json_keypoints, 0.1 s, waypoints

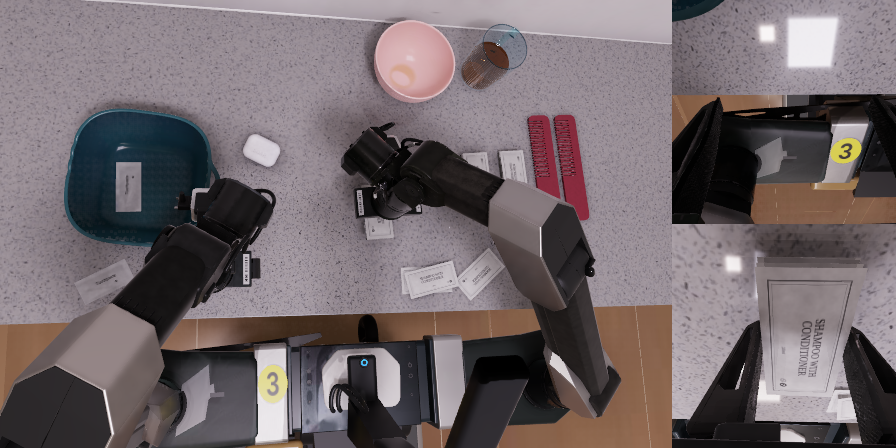R 291 -28 40, -1 -2 -100, 7 -100 2, 46. L 186 240 123, 1 0 -100, 1 -100 0, 93. Camera 152 197 857, 14 -18 -97, -2 -98 18
{"right": {"points": [292.3, -25.8, 159.8, 289.1, 5.0, 39.2, 293.4, -61.3, 40.5]}, "left": {"points": [185.1, 240.1, 243.1, 186.3, 183.5, 123.1, 185.2, 296.7, 123.1]}}

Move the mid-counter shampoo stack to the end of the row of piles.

{"right": {"points": [321.0, -48.3, 159.9, 319.1, -21.7, 39.7, 322.4, -76.2, 40.0]}, "left": {"points": [185.4, 240.3, 243.3, 187.2, 182.9, 123.5, 185.4, 296.9, 123.1]}}
